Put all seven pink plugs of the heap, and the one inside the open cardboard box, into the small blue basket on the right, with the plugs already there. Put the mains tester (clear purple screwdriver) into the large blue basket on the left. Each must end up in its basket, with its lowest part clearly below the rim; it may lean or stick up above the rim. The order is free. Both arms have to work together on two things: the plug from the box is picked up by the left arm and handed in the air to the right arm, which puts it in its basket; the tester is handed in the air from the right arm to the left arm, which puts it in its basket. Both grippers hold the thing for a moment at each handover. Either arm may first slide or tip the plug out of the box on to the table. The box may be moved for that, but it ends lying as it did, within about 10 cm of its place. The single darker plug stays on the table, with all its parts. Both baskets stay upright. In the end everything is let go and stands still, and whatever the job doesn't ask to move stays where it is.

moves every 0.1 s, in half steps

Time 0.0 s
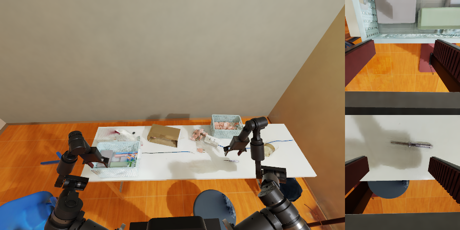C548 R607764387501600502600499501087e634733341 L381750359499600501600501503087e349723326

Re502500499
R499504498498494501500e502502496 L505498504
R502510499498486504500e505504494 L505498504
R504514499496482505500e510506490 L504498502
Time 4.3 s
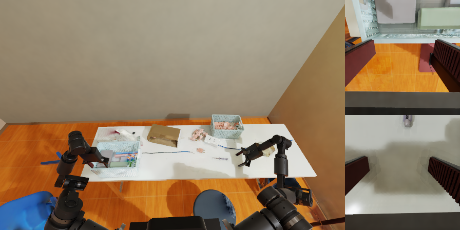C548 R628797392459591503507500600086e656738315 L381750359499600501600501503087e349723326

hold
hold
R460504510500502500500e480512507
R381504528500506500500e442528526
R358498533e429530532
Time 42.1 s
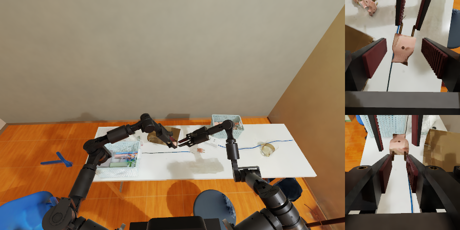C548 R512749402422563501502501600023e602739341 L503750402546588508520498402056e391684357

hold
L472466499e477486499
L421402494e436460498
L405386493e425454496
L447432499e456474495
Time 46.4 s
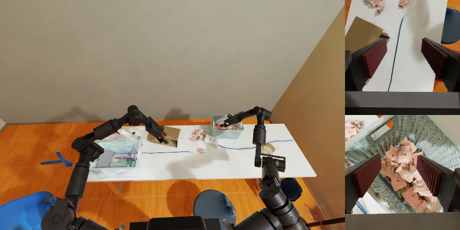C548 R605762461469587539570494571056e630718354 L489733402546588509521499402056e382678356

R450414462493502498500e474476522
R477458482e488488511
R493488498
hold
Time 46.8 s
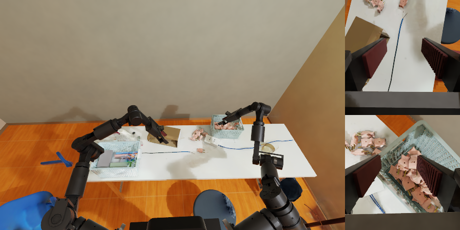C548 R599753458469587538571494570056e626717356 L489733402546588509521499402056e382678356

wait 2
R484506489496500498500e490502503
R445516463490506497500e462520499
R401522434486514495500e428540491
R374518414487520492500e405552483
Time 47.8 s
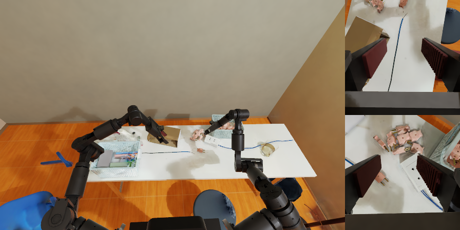C548 R569757434481593532585499553056e603728351 L489733402546588509521499402056e382678356

R492498496
hold
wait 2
R494504502500496500500e500500500
R483514507500484500500e502496503
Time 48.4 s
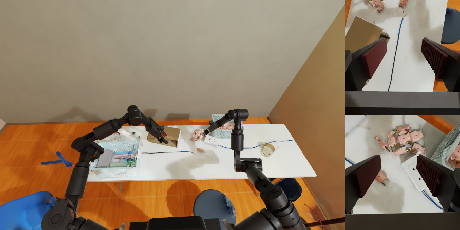C548 R568757434480593531583499556056e602728351 L489733402546588509521499402056e382678356

R470526513500468500500e505490506
R457536516498458501500e506484511
R449546518498452501500e506478515
R446550518500448503500e505476516
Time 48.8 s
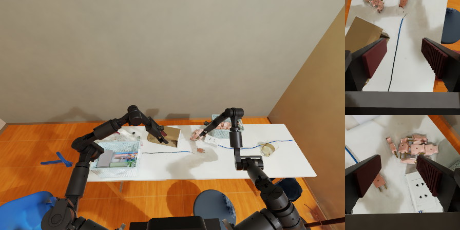C548 R559765437471593523560499580056e603725353 L489733402546588509521499402056e382678356

R451554514499450506500e506474515
R458554514500454507500e507474517
R468550511502460506500e508476514
R476542508502470506500e506480511
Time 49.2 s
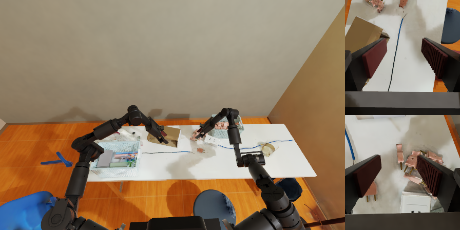C548 R551776440461591513531500595056e605721356 L489733402546588509521499402056e382678356

R485532506502478506500e504486509
R491520504501488504500e504490505
R497508502e502496503
hold
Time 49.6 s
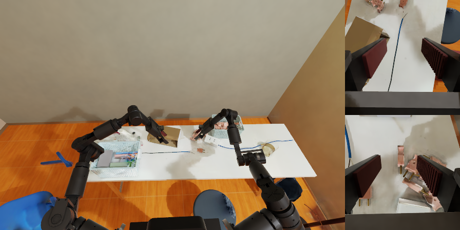C548 R549780441458590510524500597056e605719357 L489733402546588509521499402056e382678356

hold
hold
hold
R500500500500500500480
R500500500500500500480
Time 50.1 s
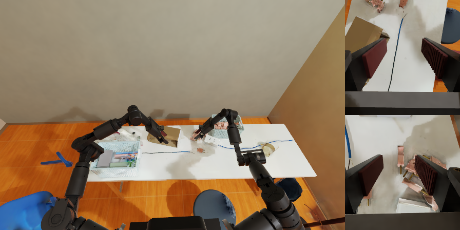C548 R549779441458590510523500597042e605719357 L489733402546588509521499402056e382678356

R500500500500500500487
hold
hold
hold
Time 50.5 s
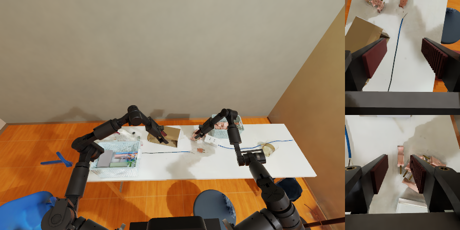C548 R549779441458590510523500597035e605719357 L489733402546588509521499402056e382678356

hold
R486526508e487500500
R461578514e463504497
R453594507e456506495
R470554497e475504496
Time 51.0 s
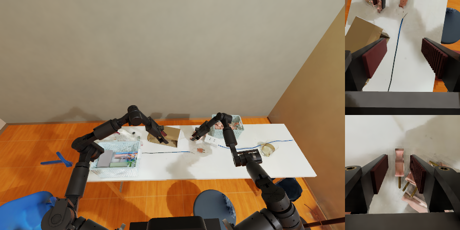C548 R543792443458590510523500597035e600719356 L489733402546588509521499402056e382678356

R490512497
hold
hold
hold
R500500500500500500495
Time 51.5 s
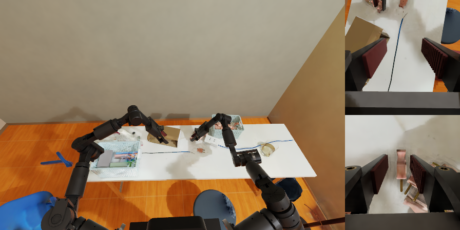C548 R542793443458590510523500597035e599719356 L489733402546588509521499402056e382678356

R500500500500500500495
R501500502500500500495
R500500500500500500492
R500500500500500500495
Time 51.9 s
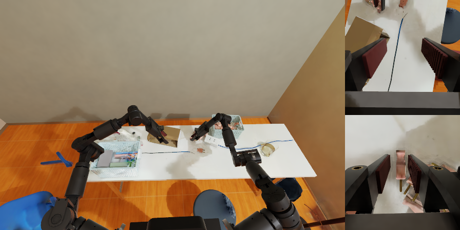C548 R542793443458590510523500597026e599719356 L489733402546588509521499402056e382678356

R500500500500500500492
R500500500500500500492
R500502500500500500495
R500502500500500500492
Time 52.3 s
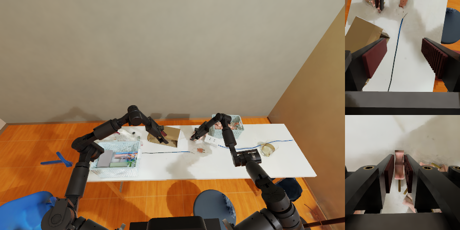C548 R542793443458590510523500597016e599719356 L489733402546588509521499402056e382678356

R500500500500500500493
R500500500500500500495
R500500500500500500494
R500500500500500500495
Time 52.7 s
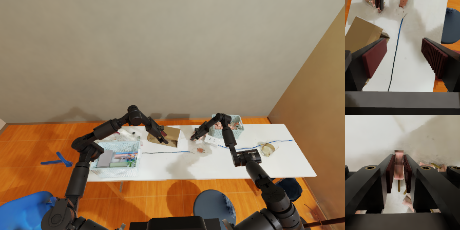C548 R542793443458590510523500597014e599719356 L489733402546588509521499402056e382678356

R491472494500500500495e500500500
R479424478500500500506e502502499
R474412472e503504498
R487452485e502502499
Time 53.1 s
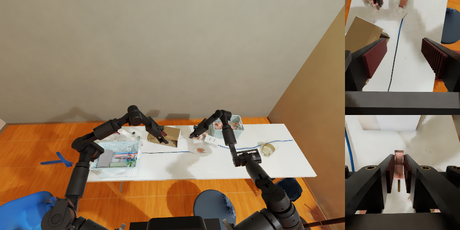C548 R538781440458590511524499597013e599719356 L489733402546588509521499402056e382678356

R498488497
hold
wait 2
R520488510500502500500e509492506
R574452533499510498500e533470518
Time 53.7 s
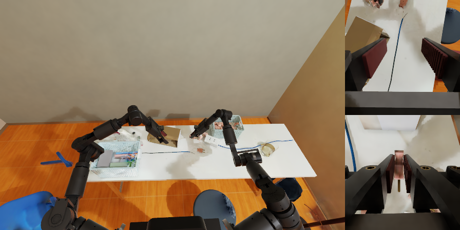C548 R542778440459590511525500597013e602717357 L489733402546588509521499402056e382678356

R639404554498520497500e562440534
R689354567500526497500e587414540
R713318559502528499500e602394537
R711302540502530503500e605384524
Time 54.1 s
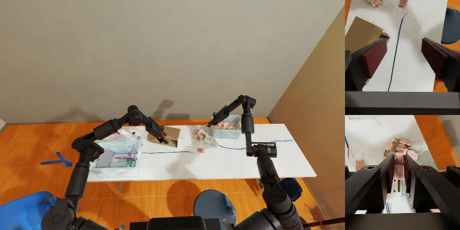C548 R579749451462591517541500591013e618701364 L489733402546588509521499402056e382678356

R686306517504528505500e596390512
R646340499505520506500e576410501
R590396493504512505500e548442497
R538456497501506502500e520476497
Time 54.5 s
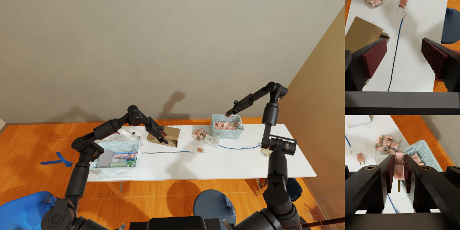C548 R604721451462589524553500585013e631685365 L489733402546588509521499402056e382678356

R507488500
R500500500
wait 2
R496526511e497518500
R485598533501502502500e488556494
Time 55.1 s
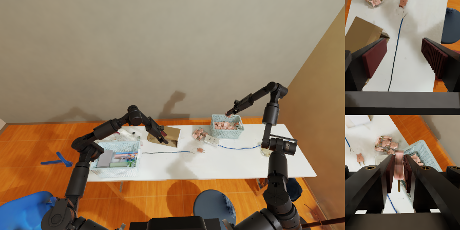C548 R604725453461589525553500585013e631688364 L489733402546588509521499402056e382678356

R478680548501506502500e479602485
R483732540501510502500e478626474
R491726522498510501500e481618467
R498660504497508500500e487578472
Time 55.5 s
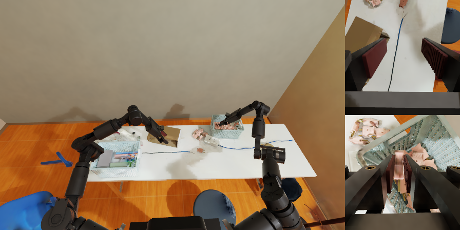C548 R601767460463589527558500582014e627707360 L489733402546588509521499402056e382678356

R500570497e495534486
R500514500
hold
hold
hold
